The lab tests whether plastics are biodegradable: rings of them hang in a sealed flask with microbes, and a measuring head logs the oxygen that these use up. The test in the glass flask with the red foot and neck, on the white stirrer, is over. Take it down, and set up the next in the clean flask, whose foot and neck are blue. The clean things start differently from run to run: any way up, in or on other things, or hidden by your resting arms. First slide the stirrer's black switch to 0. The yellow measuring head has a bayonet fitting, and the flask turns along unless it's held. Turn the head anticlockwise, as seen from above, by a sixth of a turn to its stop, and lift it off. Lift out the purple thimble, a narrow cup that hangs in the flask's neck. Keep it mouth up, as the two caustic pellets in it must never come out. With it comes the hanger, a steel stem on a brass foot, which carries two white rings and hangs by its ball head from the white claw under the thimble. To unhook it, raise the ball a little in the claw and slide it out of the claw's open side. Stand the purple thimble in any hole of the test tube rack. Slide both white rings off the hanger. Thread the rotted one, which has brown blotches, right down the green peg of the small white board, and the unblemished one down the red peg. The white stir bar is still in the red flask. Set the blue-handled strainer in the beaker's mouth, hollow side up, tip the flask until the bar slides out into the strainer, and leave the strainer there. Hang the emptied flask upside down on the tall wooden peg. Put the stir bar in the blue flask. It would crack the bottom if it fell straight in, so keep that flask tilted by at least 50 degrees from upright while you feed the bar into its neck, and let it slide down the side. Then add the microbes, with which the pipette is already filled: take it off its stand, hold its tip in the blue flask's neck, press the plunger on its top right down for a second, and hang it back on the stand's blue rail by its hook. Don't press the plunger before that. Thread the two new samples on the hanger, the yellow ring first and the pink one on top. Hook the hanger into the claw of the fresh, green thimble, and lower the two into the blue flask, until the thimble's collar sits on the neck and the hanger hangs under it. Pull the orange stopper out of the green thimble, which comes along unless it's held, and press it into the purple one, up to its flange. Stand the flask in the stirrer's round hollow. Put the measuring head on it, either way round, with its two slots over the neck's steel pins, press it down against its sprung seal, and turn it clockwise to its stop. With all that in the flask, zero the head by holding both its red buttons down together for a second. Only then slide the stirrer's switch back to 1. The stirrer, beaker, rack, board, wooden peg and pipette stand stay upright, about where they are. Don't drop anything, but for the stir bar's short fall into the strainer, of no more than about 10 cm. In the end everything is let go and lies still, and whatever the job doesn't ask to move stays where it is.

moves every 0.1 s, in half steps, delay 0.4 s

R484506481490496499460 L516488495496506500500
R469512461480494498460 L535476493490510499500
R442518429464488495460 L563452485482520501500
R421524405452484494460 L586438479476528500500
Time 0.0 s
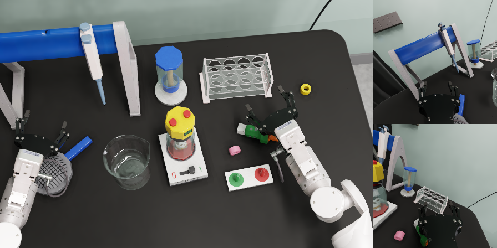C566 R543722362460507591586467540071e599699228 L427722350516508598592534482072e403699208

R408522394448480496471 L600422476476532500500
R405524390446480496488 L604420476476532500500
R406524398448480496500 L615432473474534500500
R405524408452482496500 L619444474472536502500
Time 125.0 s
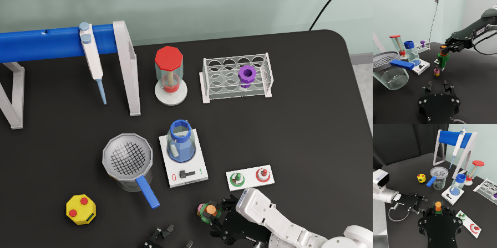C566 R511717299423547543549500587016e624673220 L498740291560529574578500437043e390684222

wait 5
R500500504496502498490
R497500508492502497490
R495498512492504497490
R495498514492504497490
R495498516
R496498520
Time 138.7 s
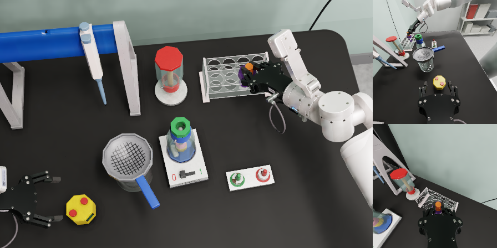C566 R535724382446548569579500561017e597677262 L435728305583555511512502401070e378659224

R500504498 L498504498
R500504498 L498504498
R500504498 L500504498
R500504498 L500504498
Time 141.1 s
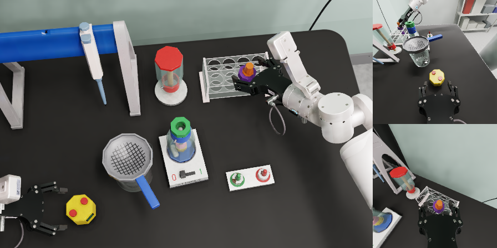C566 R535725382446549569579500561071e597677262 L438736304582556509510500401070e380663227

R511446469502498502500 L548532502
R504442450504494502500 L540528501
R476474422506482504500 L522514500
R450510402507474509500 L508506499
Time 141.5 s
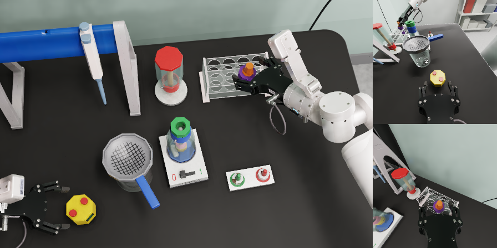C566 R536721381446549569579500561071e600676260 L441739305582556509511501401070e381664228

R437536390505470508500
R437538388505470508500
R439536389505470508500
R439538389505470508500
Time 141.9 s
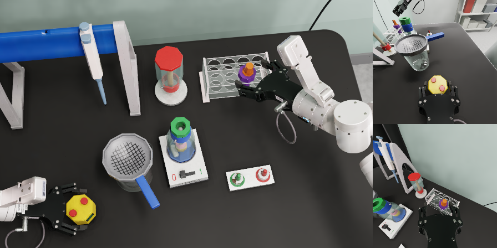C566 R532714367437542565572500569071e608675253 L447742305582556509510500401070e383666230

R438538397505472508500
R436536404505474506500
R444530451504484504500
R450524492500494502500 Le500490506
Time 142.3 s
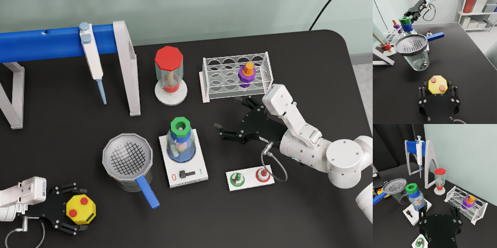C566 R519720346422534552556500583071e611677246 L447742305582556509510500401070e383666230

R473512508 Le500490506
R490504503
R500504500 L498496502
R498504500
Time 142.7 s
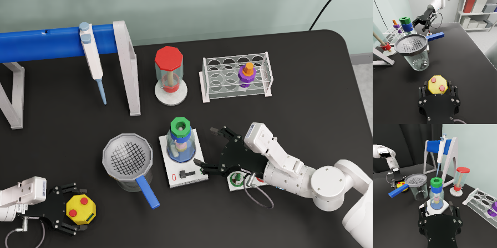C566 R508725335415530544546500589071e611680244 L447743305582556509510500401070e383666231

hold
hold
hold
hold
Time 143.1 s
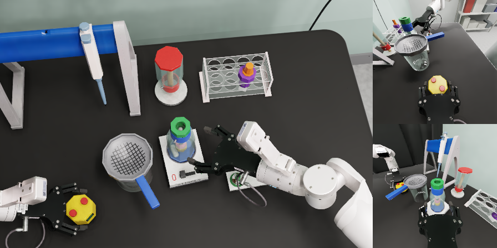C566 R507726335415530544546500589071e609681245 L447742305582556509510500401070e383665231

hold
L502500500500500500474
L502500500500500500474
L500500500500500500482
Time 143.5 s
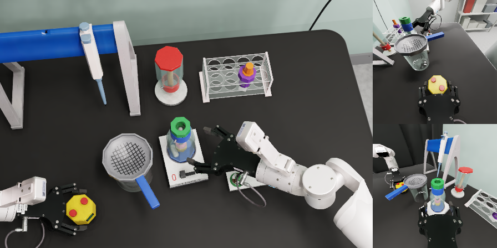C566 R506726335415530544546500589071e609681246 L447742305582556508510500401070e383665231

L500500500500500500489
L500500500500500500489
L500500500500500500489
L500486500
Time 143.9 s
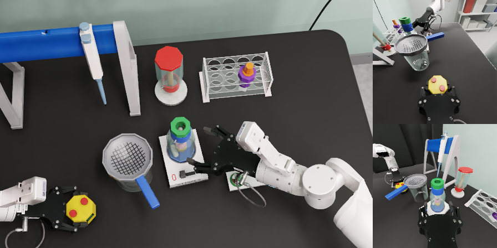C566 R506726335415530544546500589071e609681246 L447742305582556509510500401056e383665231

L500470500
L502440504500496500490
L503420506500492500490
L513390513500472502490
L521372518498454506490
L529360516498450506490
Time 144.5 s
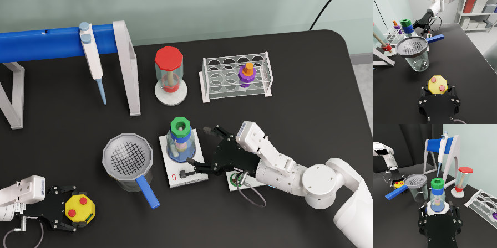C566 R506726335415530544546500589071e609681246 L447737304582557509511499401056e380662228

L533360517498448506490
L552374528497444508490
L569386542497442508490
L596418554497450508490
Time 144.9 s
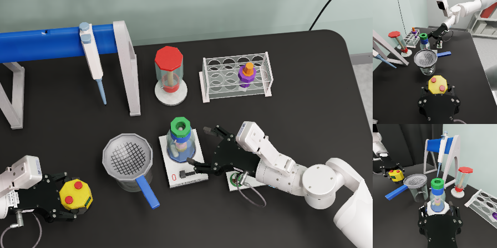C566 R506726335415530544546500589071e609681246 L450714309574560530541496409056e375653219

L611442569499452508490
L626468577498454506490e595566664
L636480583496452506490e630566677
R487506507 L647492588494450505490e664554678
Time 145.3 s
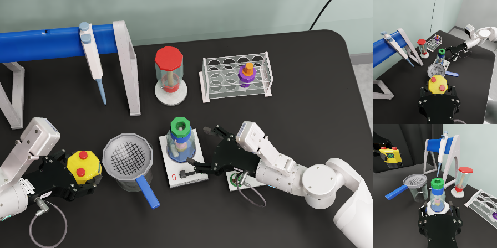C566 R506726335415530544546500589071e609681246 L460694318552566555575496434056e376651221

R473510514 L653496591494450505490e691530666
R458514519 L634512573494460505490e674510625
R452516524 L606528551496474504490
R460514521 L544544530498486502490
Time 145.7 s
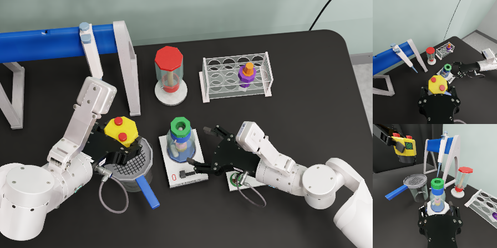C566 R506726336415530544546500589071e607682247 L478690333530568567592498461056e393658245

R471508514 L519548508
R487504507 L500534500e496500498
R496500502 L500516498e496492502
L498498504
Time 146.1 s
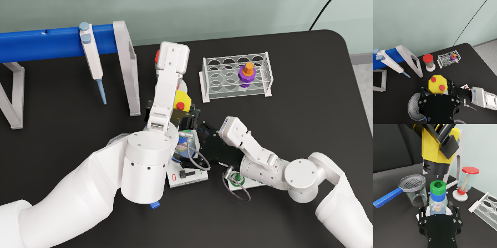C566 R497729340415530543546500589071e601685250 L499695345513570570598500482056e417661264

hold
hold
hold
hold
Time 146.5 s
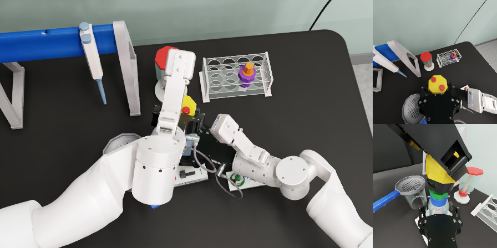C566 R496730341415530544546500589071e599686252 L499699345513571569598500482056e419662264

hold
R500500500500498500474
R500500500500498500474
R500500500500500500483
R498500500500500500488
R498500500500500500488
R500500500500500500488
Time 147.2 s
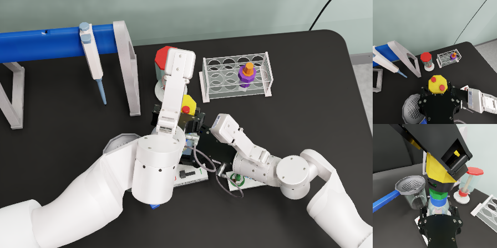C566 R496730341415530543545500589058e599686252 L499699345513571569598500482056e419662264

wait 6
L502508500
L502518502
L502518494
L501512486502502500490
L501506488508502499490e484492497
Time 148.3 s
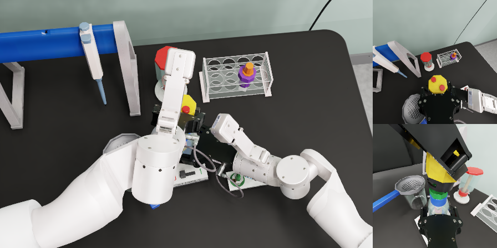C566 R496730341415530543545500589058e599686252 L499699345513571570598500482056e418662264

L499510490512500499490e482494495
L499508492516500499490
L501510490516502497490
L501518488514502497490
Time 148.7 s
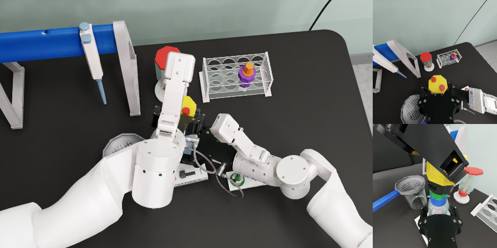C566 R496730341415530543545500589058e599686252 L499701344514569571598499482056e417663263

L501520488512502497490
L503516490
L501516492
L501516492
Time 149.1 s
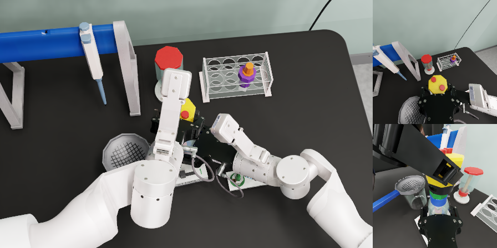C566 R496730341415530543545500589058e599686252 L498701344515558580598500482056e414664262

L501516492
L501516492
L501516492
L501516492
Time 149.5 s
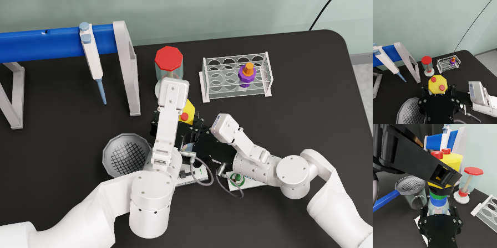C566 R496730341415530543545500589058e599686252 L498701344516555582598499481056e413665261

L501516492
L501516492
L501516492
L501516492
L501516492
L501516492
L502506496492500503490
L502498500490500503490
L504494502490500503490
L503488506490500503490
L503488506490500503490
L501488510492500501490
L503492506492500501490
L503494506490500501490e509474513
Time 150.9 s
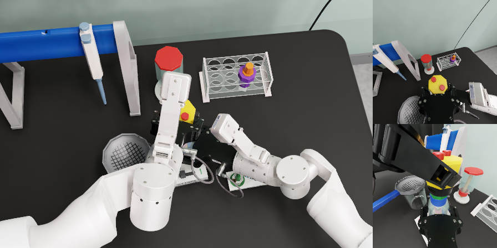C566 R496730341415530543545500589058e599686252 L499702343515562577598500481056e415663262

L503492506490500501490e509470513
L501492508492500503490
L502496500
L500498494
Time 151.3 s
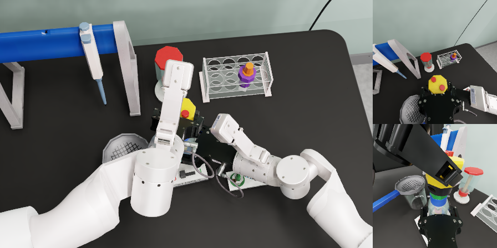C566 R496730341415530543545500589058e599686252 L499702344514569571598499481056e416660264

L500496494
Le498488502
Le498488502
L500496500
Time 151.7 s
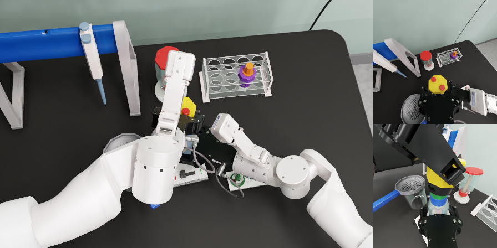C566 R496730341415530543545500589058e599686252 L499701344513572569598500481056e417657265

hold
hold
hold
hold
